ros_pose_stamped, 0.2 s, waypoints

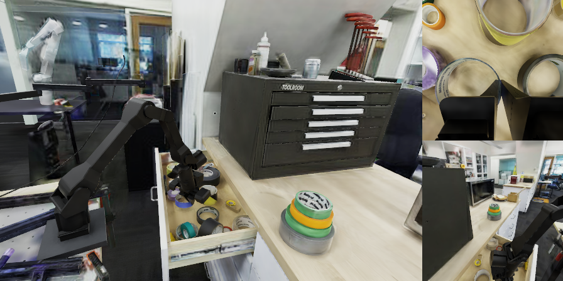R 397 158 -113, 22 6 -97, 46 -89 4, 2. Camera 96 -539 459, 45 82 -35, 88 -46 5
pose: {position: {x: 0.3971, y: 0.1579, z: -0.1128}, orientation: {x: -0.965, y: -0.236, z: -0.115, w: 0.005}}
gripper: {position: 0.0018}

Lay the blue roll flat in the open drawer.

pose: {position: {x: 0.3971, y: 0.1578, z: -0.1177}, orientation: {x: -0.965, y: -0.236, z: -0.115, w: 0.009}}
gripper: {position: 0.0000}
